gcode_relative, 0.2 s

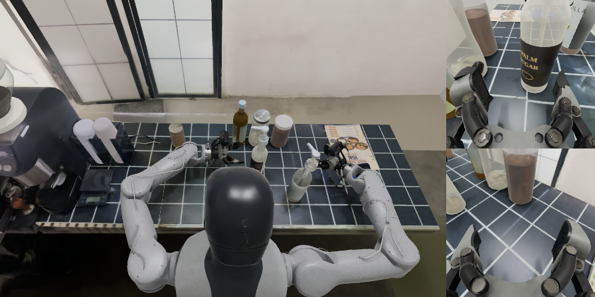R 524 -419 135, 74 63 -24, 64 -77 0, 104. L 529 -65 119, 10 -99 -10, -99 -10 1, 88. Camera -135 33 1117, 57 -1 -82, 0 -100 1

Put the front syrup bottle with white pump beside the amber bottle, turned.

T1 G91 G1 X0.0 Y0.0 Z0.0 A0.0 B0.0 C0.0 S104.8
T2 G91 G1 X-4.3 Y-1.1 Z0.9 A0.4 B0.0 C-2.3 S88.0
